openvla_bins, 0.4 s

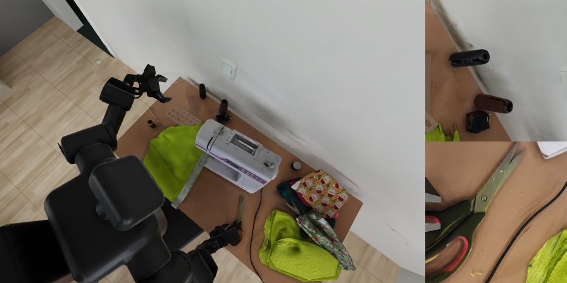R 79 436 971, 50 0 87, 45 86 -26, 23. L -213 -264 1005, 78 -3 62, 26 92 -28, 106. Camera 1080, 0 -29 -96

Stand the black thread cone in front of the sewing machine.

125 111 94 146 123 82 80 166 119 158 133 133 105 215
